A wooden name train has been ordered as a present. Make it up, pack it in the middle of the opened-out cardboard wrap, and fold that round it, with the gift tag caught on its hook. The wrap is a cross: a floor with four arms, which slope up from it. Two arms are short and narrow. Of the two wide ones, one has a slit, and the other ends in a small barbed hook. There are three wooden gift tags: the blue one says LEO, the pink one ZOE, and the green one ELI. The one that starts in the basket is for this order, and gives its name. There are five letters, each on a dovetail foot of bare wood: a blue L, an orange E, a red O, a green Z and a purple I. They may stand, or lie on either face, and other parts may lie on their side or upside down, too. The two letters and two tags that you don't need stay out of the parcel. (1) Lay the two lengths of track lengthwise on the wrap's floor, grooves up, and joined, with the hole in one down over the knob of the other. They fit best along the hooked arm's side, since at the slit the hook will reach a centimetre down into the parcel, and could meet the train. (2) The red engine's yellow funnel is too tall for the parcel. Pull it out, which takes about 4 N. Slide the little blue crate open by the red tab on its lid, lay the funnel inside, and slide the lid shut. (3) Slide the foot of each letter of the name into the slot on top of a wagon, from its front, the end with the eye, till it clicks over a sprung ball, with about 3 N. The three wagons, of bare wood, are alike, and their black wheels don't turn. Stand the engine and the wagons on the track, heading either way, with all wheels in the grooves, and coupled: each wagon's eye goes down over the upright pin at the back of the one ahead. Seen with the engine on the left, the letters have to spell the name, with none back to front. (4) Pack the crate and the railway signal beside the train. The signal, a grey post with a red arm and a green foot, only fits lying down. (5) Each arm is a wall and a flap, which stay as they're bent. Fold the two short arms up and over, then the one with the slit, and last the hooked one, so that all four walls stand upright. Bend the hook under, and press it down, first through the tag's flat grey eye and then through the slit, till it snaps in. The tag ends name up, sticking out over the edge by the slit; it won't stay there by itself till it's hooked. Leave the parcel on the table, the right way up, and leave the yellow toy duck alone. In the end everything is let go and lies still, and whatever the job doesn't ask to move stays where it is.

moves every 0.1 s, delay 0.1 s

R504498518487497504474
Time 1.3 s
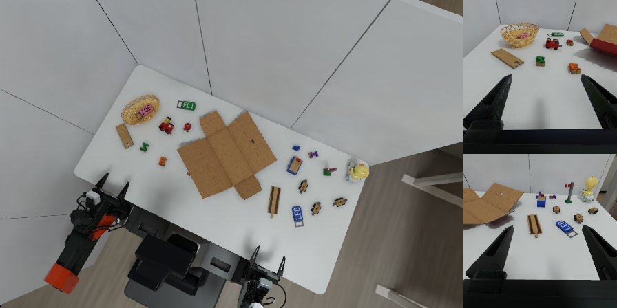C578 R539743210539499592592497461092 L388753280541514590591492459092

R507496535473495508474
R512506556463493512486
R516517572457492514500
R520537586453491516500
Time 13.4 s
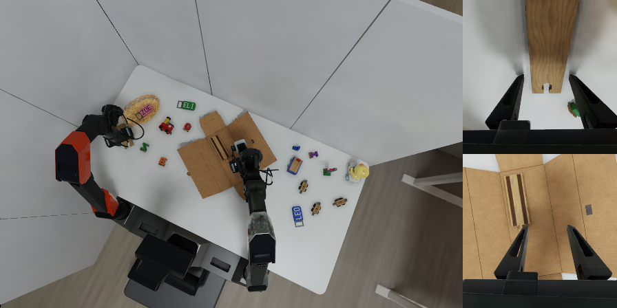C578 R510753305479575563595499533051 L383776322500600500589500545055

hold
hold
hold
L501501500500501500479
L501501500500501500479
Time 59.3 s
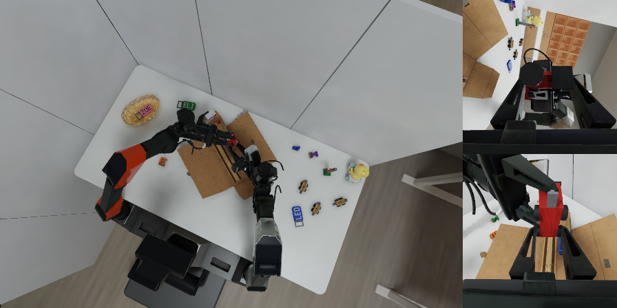C578 R502730307441521578580525554030 L505725310597517481519403513052

L500501500500500500487
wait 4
R500499500500500500514
R500500500500500500512
R508498488500500500508
R517495477
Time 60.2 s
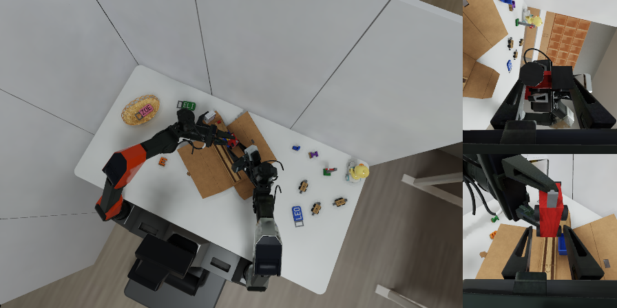C578 R502730307441521578580525554040 L505725310597517481519403513052

R518492478
R514489483
R500485486503497494500 L495509493516504501490
R491481487505494489500 L491518487531507502490
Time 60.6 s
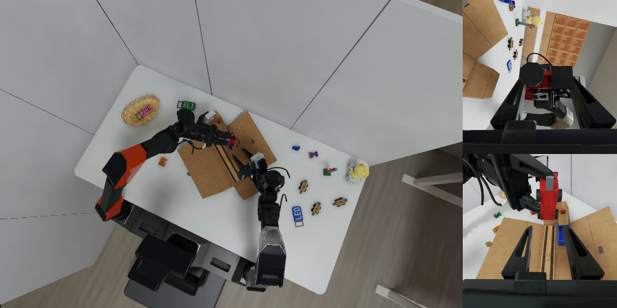C578 R507729300441522577580523555041 L505726309597518481519402507052

R485486487504492488500 L489522482534509503490
R481495487501491489500 L488520481534511502490
R483507489497492491500 L488521481533512502490
R485514492496494493500 L488522482533513502490
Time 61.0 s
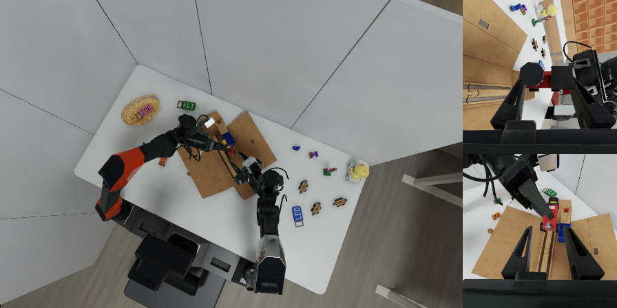C578 R503726295438529572577508563041 L501736303593530479518412455052

R488517496496495495500 L488522481532515502490
R489517498496496496500 L488521481531516502490
R490516500496497497500 L490518484527514502490
R490514501496497498500 L491515486523513501490
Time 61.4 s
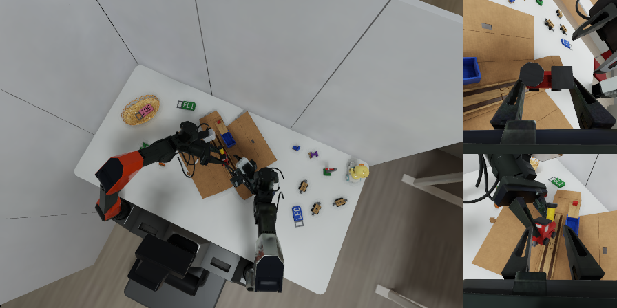C578 R499732293436537567573506568041 L496745296588543477505445417052

R490513502497498499500 L493510490515510501490
R490512502 L495508493508506501490
R492508501 L497503497504503500490
R495505499 L499500499
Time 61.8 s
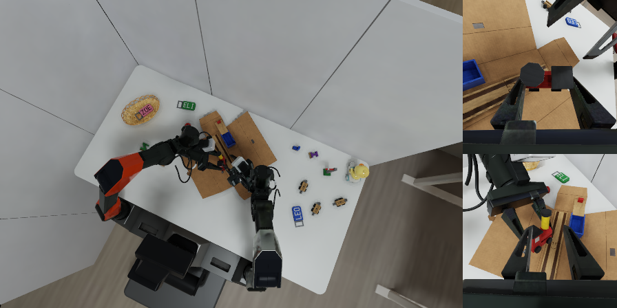C578 R496735294435539565572506569041 L494750293584548475494462407052

R498503499 L500498500
R498502499
R498501500
R498501500
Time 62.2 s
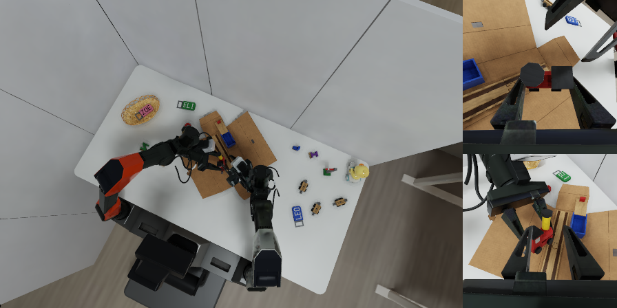C578 R496736294435539565572506569041 L494750293584548475494463407052

hold
hold
hold
hold
hold
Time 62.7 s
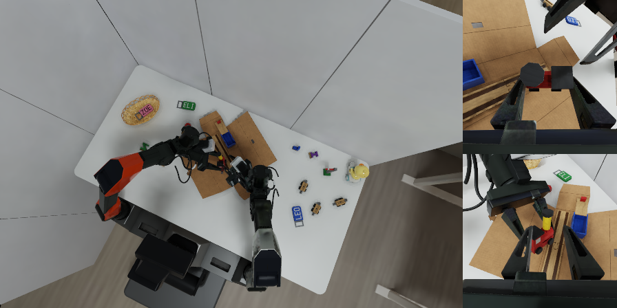C578 R496736294435540564572507569041 L494750293584548475494463407052

hold
R494503507501499501500
R488506514502499503500
R485509516
R486512514
R489509510
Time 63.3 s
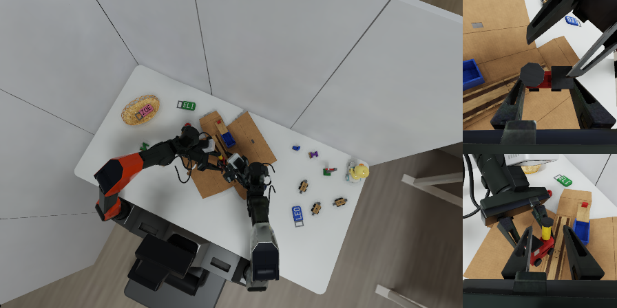C578 R491738299433537565572507569041 L494749293584548475494463407052

R492506508
R496503504
R498501502
hold
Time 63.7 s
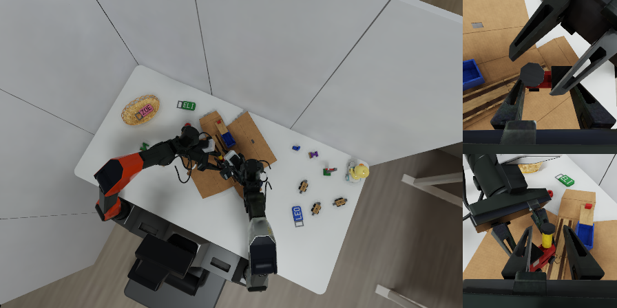C578 R489740301433537564571508570041 L494749293584548475494463407052

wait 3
R499499500
R499499500500500500468
R499500500500500500468
R500500500500500500481
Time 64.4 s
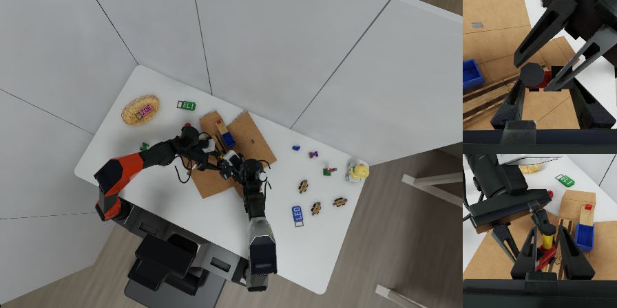C578 R489740301433537564571508570023 L494749293584548475494463407052

R500500500499500500490
R500500500499500500490
R500500500500500500490
hold
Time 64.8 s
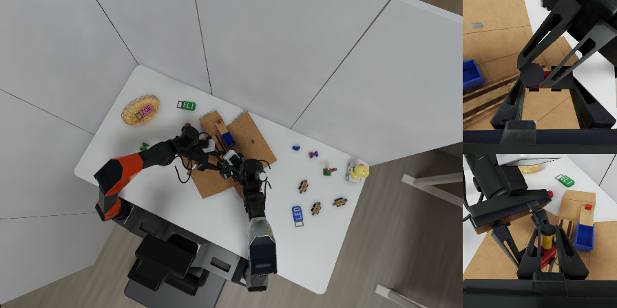C578 R489740301433537564571508570019 L494749293584548475494463407052

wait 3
R500495500501500500490 L499504499499500501490
R499491501503499500490 L499507499
R499490501503499500490 L499508498499500502490
R499490501503500500490 L499509498498500503490
R499487502504500501490 L498510497498500503490
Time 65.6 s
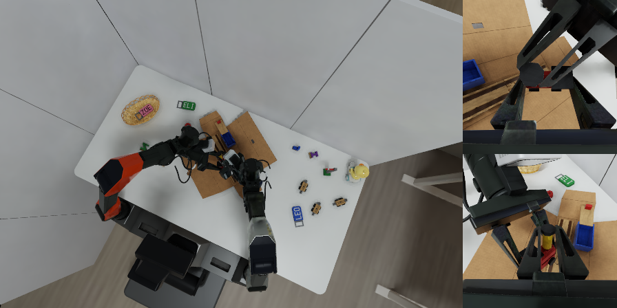C578 R489740301433537564571508570019 L494749293584548475494463407052

R499485502505499501490 L498511496498500503490
R499484502506499500490 L498513495497500504490
R500485502505500500490 L498513496497500504490
R500490501503500500490 L499509497498500503490
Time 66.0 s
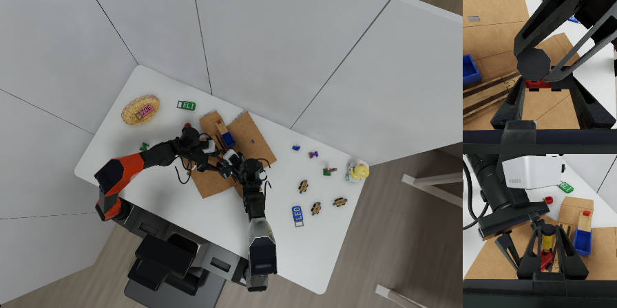C578 R488736301432534565571506571019 L493752292583550474495461408052

R500492501 L499507498
R500494501 L500506499
R500496500 L500505499
L500504499
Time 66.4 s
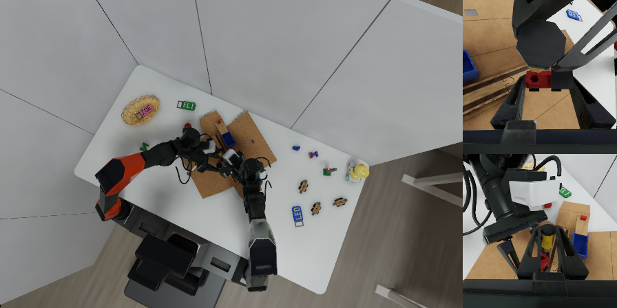C578 R488734302432532566571504571019 L493753291582551474495460408052

L500504499
L500503499
L500503499
hold
hold
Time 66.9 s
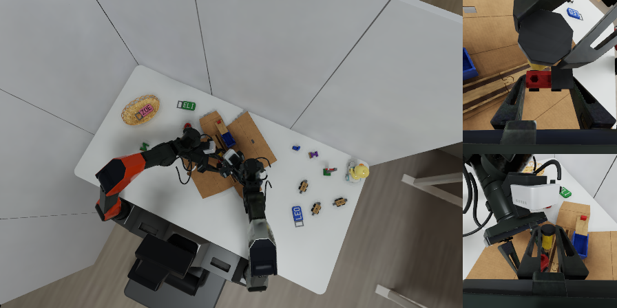C578 R488734302432532566571504571019 L493754291582551473496460409052

hold
hold
R510522524494508494490 L481491515504492503490
R520543549488515489490 L462483530508483505490
R520556555485515488490 L451475536509479505490
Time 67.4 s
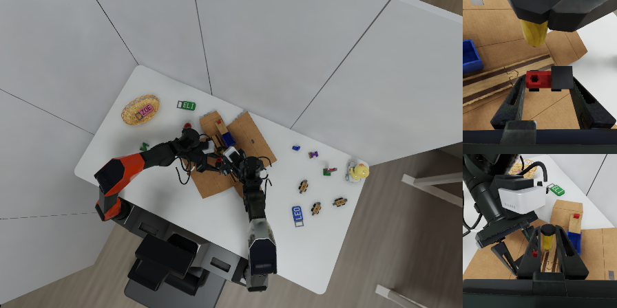C578 R491735307440538570576502565019 L489755294581556481504462407052

R518565551484514488490 L451475534509480504490
R511555536487509491490 L457484527507483505490
R504544523491505494490 L463488524505485505490
R500529511494502497490 L474492516503490503490
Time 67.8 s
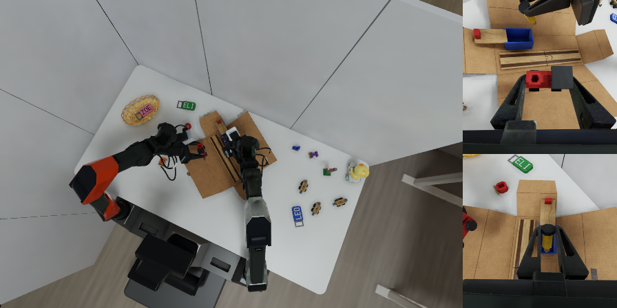C578 R498751324459556572586499550019 L472747307578562509531475408052

R499514504 L482494511503493501490
R499506501 L490498505501497501490
R500503501 L496498502
L499498501
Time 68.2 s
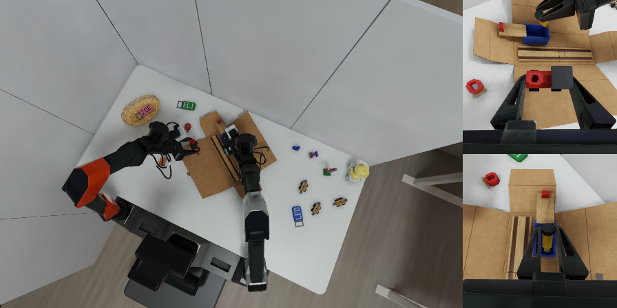C578 R498756326461559570587499549019 L466746311575564517539478410052

L499498501
L499498501
hold
hold
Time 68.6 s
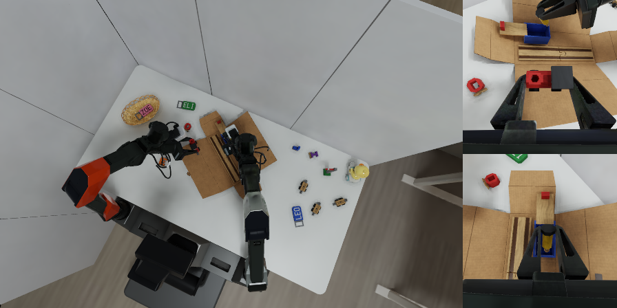C578 R498756326461559571587499549019 L465746311575564517539478411052

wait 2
R500509499
R499517498
R499523497
R499523497
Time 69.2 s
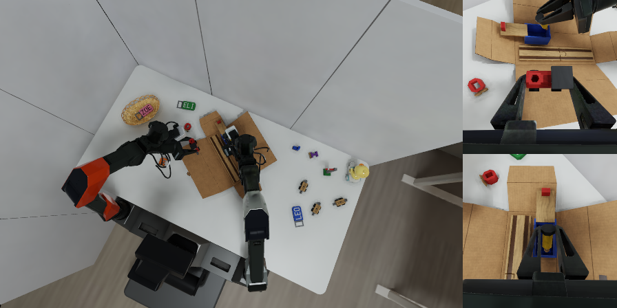C578 R498759326461559571587499549019 L465746311575564517539478411052

R499519498
R499516499
R499510499
R499508499
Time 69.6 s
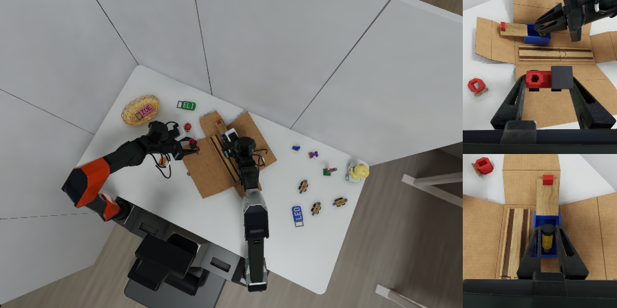C578 R498766325461559570587499549019 L465746311575564517539478411052

R499504500500500500514
R499502500
R500502500
R500502500500501500492
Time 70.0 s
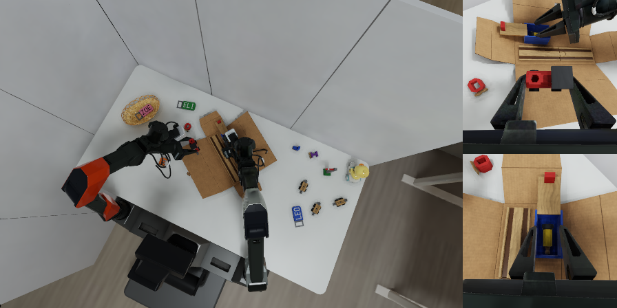C578 R497766325460559571587499550031 L465746311575564517539478411052

R500501500500501500491
R500502499499500500494
hold
hold
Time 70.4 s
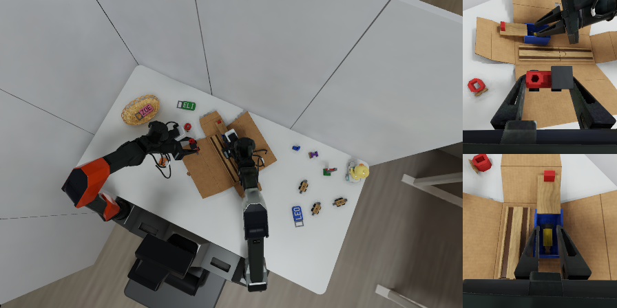C578 R498767325461559571587499549022 L465746311575564517539478411052

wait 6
R504488495 L522517513504498504490
R509476489 L544534526507496508490
R523463480500504500500 L550548526506496510490
R536450474502508499500 L544550522504497510490
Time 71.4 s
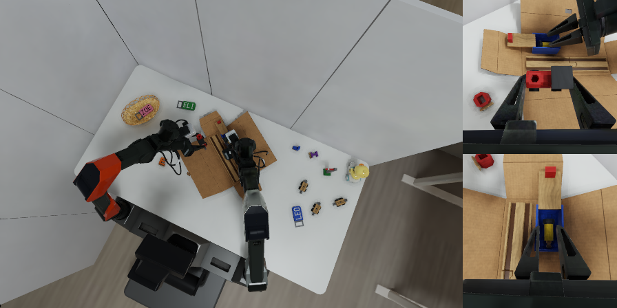C578 R499765322461561569587500549022 L475752318570567525544487411052

R542452472502511498500 L530536516503498506490
R542456474503512498500 L519523510503499503490
R531469479503509499500 L509510506
R521478485502507499500 L505504502
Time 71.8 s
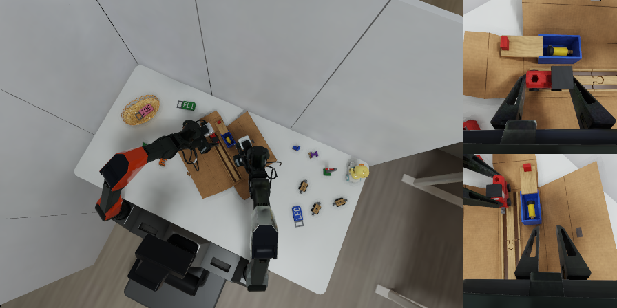C578 R513752313471562573593498538022 L485765324564571529547494412052

R510487492501504499500 L502501500
R504492496
R502496498
R502499499
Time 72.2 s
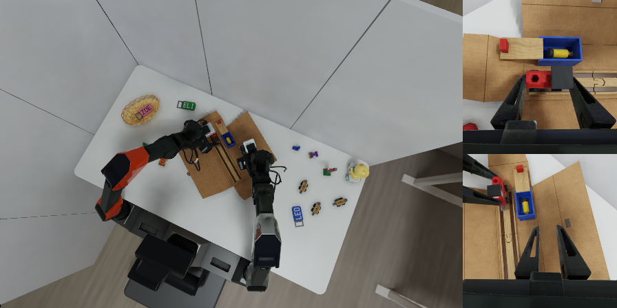C578 R516748310475562574594497534022 L485765324564571529547494412052

hold
hold
hold
hold
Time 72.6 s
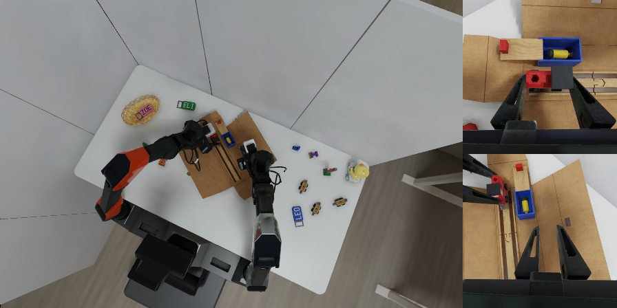C578 R516749310475562574594497533022 L486765324564571530547495412052

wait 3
L498507501
L497514501499499501490
L496514500
L497511501
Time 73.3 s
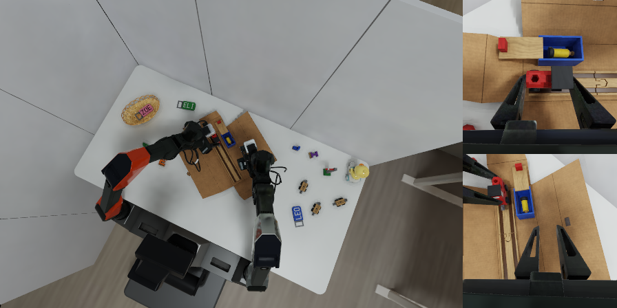C578 R517749310476562574594497533022 L486767324564571530547495412052

L498506501
L498503501
L499502501
L499501501
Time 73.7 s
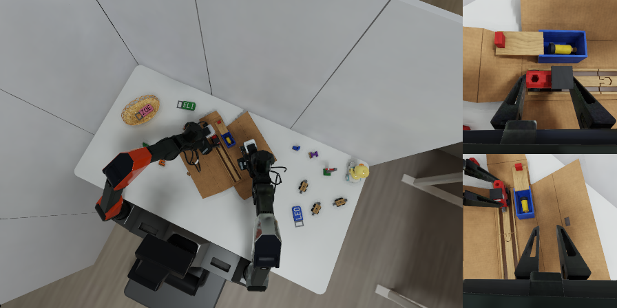C578 R517749310476562574594497533022 L485769324564571530547495412052

L499501501
L499501501
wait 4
L500500501
L501500502
L501503502
L500505500
L500505500
L500504499
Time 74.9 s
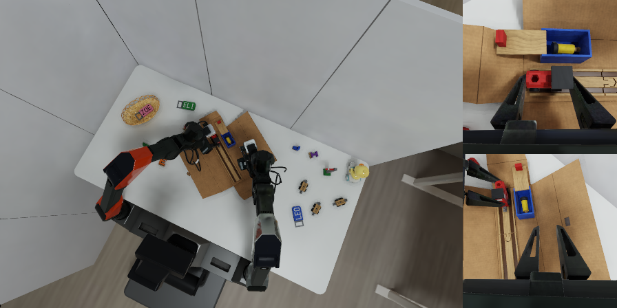C578 R517749310476562574594497533022 L485770325563571530548495412052

L500503500
L499503499
L499503499
L499503499
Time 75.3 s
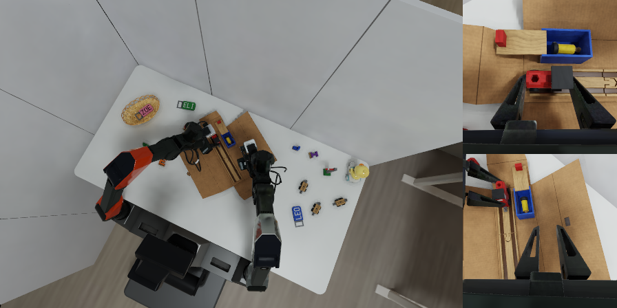C578 R517749310476562574594497533022 L485770325564571530548495412052

L499502499
L499502499
L499502499
L499502499
L499502499
L499502499
L499502499
L500502499
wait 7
L500501500500500500514
L500501500500500500510
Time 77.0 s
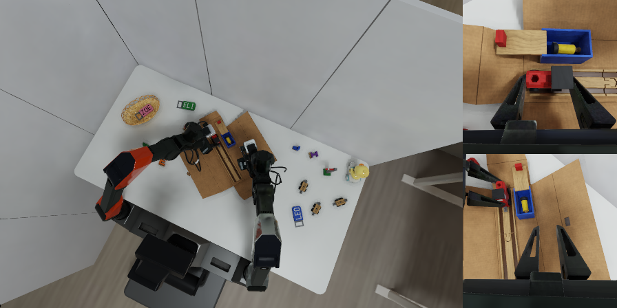C578 R517749310476562574594497533022 L485771325564571530548495412053

L500500500500500500506
L502496501
L502496501
L501496501
L501497501
L501497501
L501497501
L501497501
L501498501
L501498501
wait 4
R485516507504495503536 L496487498
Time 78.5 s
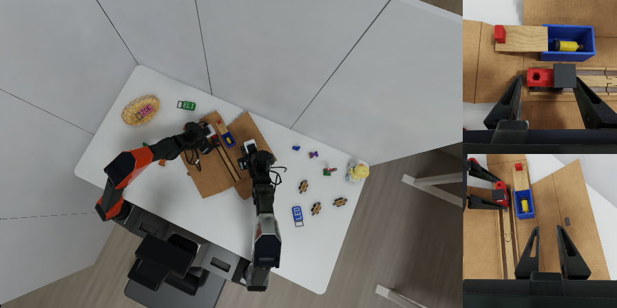C578 R517749310476562574594497533022 L485772325563572530548494412062

R470533515508490506536 L492475495500501499500
R466544512506489505522 L490469495
R469548508502491504505 L490467496
R478535505501494503500 L500479519502500500462
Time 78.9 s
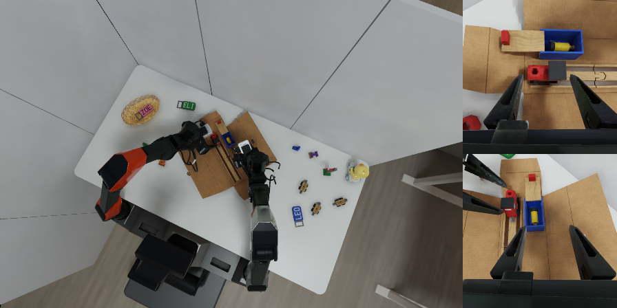C578 R508756315464551578591498542057 L482764323563572529547495412062

R484525502500495502500 L512487542503500501462
R491514500499497501500 L514495548502499501476
R495506500 L511502539501499502495
R496502500 L507501525
